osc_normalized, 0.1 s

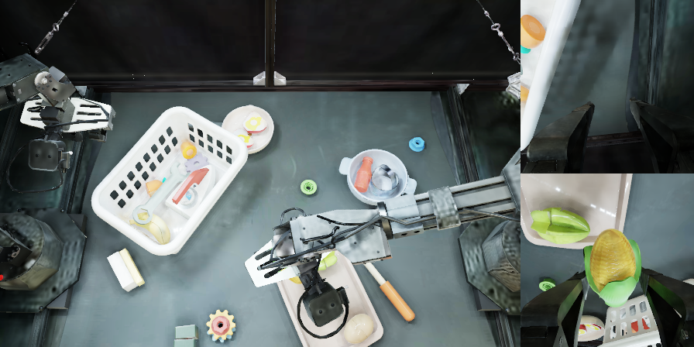R -17 -24 111, 14 7 -99, -46 89 -1, 48. L 207 347 137, 6 1 -100, 6 100 1, 35. Camera -222 7 851, 44 1 -90, 1 -100 -1

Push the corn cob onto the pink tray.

[-0.048, -0.052, 0.005, 0.002, 0.001, -0.062, -0.30, 0.000, 0.000, 0.000, 0.000, 0.000, 0.000, -0.17]
